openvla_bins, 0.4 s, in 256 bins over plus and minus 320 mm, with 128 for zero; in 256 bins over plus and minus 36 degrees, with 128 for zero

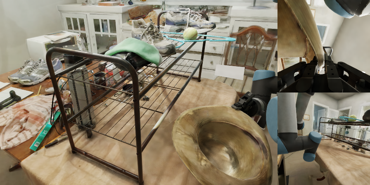R 333 56 653, -74 -2 -67, 31 -89 -32, 9. Camera 553, -3 -86 -50

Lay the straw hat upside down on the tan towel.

122 130 135 97 162 109 0
